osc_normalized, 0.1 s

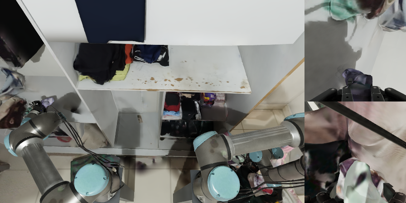R 259 -652 -548, 11 30 -95, 94 -35 0, 87. L 594 908 -396, 82 23 -53, 43 38 82, 29. Camera -87 20 842, 51 1 -86, 3 -100 0

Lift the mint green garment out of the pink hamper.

[0.002, 0.011, -0.036, 0.000, 0.000, 0.000, -0.99, 0.001, 0.001, -0.006, 0.000, 0.000, 0.000, 1.00]
